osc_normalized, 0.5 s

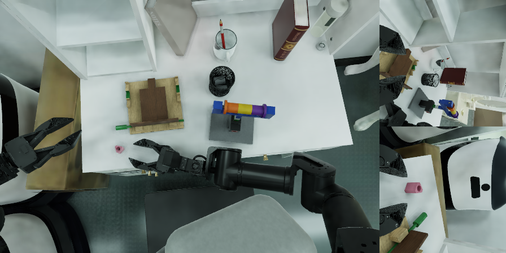R 329 228 40, 35 88 -32, 93 -37 0, 47. L 385 343 266, 51 -80 -30, -84 -54 1, 36. Camera 201 41 1003, 20 -2 -98, -10 -99 0

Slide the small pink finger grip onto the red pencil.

[0.013, 0.033, -0.029, 0.006, -0.002, 0.003, -0.04, 0.000, 0.000, 0.000, 0.000, 0.000, 0.000, 0.22]
